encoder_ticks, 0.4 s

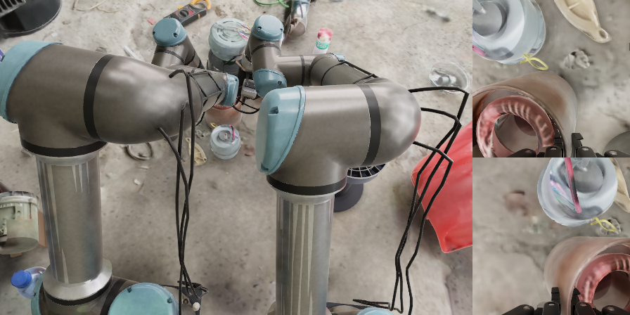R joints 100 -49 87 -131 -79 14, 657 90 114, 1 19 -98, 6 98 19, 12. L joints 82 -55 102 -148 -100 -5, 665 207 116, 16 -20 -97, 7 98 -19, 12. Camera -12 57 1034, 45 3 -89, 10 -100 2
3183,1496,3038,556,1145,2207,12,2985,1426,3207,362,905,1988,12

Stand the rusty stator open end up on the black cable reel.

3182,1479,3035,577,1145,2206,0,2986,1410,3205,380,905,1989,0
